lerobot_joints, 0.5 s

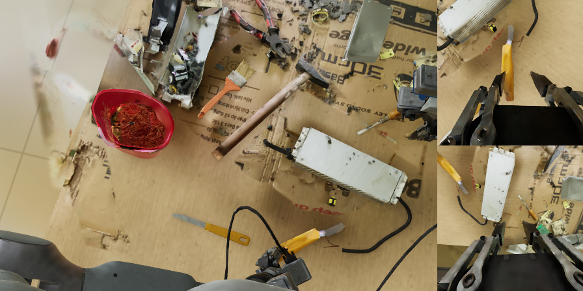R joints -8 49 -46 71 -8 -21 -69, 504 -249 165, -1 8 -100, 100 9 -1, 39. L joints 52 -65 60 -93 -40 28 -42, 203 -84 36, 44 -35 -83, -76 -64 -13, 55. Camera 104 49 1192, 26 6 -96, 23 -97 0
{"right_j1.pos": -7.7, "right_j2.pos": 48.7, "right_j3.pos": -45.7, "right_j4.pos": 70.6, "right_j5.pos": -8.2, "right_j6.pos": -21.2, "right_j7.pos": -68.7, "right_grip.pos": 38, "left_j1.pos": 51.7, "left_j2.pos": -65.1, "left_j3.pos": 60.4, "left_j4.pos": -92.9, "left_j5.pos": -40.3, "left_j6.pos": 27.6, "left_j7.pos": -42.1, "left_grip.pos": 54}

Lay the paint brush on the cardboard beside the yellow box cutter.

{"right_j1.pos": -7.7, "right_j2.pos": 48.7, "right_j3.pos": -45.7, "right_j4.pos": 70.6, "right_j5.pos": -8.2, "right_j6.pos": -21.2, "right_j7.pos": -68.7, "right_grip.pos": 39, "left_j1.pos": 49.1, "left_j2.pos": -59.8, "left_j3.pos": 54.7, "left_j4.pos": -105.1, "left_j5.pos": -47.7, "left_j6.pos": 37.9, "left_j7.pos": -44.0, "left_grip.pos": 39}
